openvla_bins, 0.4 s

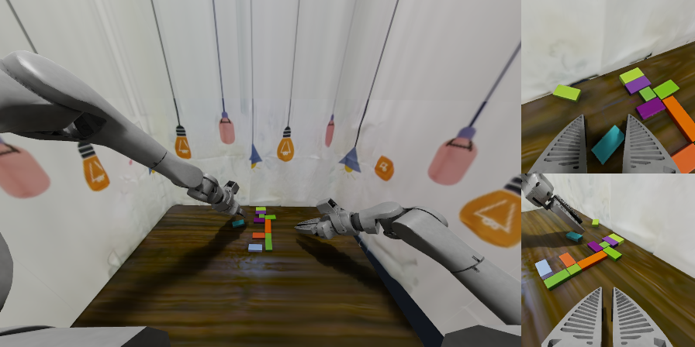R 171 239 667, -58 34 74, 66 -34 67, 15. L -107 207 771, 24 50 83, 90 20 -38, 67. Base. Camera 585, 0 -89 -45

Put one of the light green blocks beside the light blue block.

128 128 128 128 128 128 35 119 122 142 128 137 132 145 128 128 128
